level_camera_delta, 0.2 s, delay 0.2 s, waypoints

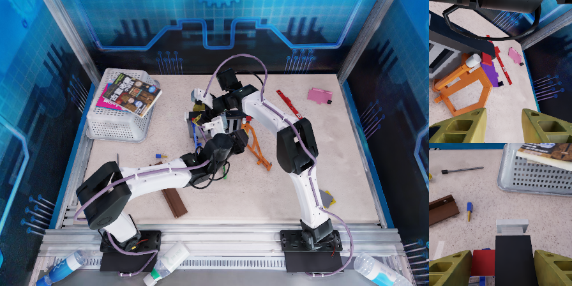R -78 803 569, -85 53 -3, -3 1 100, 48. L 75 755 459, 53 34 78, 67 -73 -14, 27. Camera 970, -1 87 49, 100 1 0

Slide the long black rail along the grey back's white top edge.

R489499500500496504498 L499500500500500500501
